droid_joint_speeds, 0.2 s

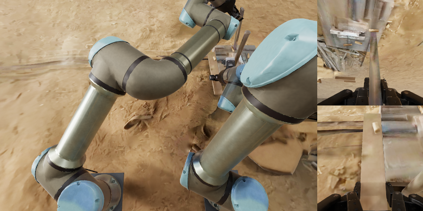R joints 63 -65 133 -186 -77 157, 559 -322 55, 50 -1 -87, -1 -100 1, 45. L joints 50 -31 39 -142 -121 28, 754 -381 288, 14 -76 -63, 98 18 0, 22. Camera 72 23 809, 40 -2 -92, -2 -100 1

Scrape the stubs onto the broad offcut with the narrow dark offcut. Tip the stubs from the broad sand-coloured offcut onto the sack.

[0.00, 0.00, 0.00, 0.00, 0.00, 0.00, 0.95, -0.01, -0.24, 0.43, -0.21, 0.16, -0.11, 1.00]
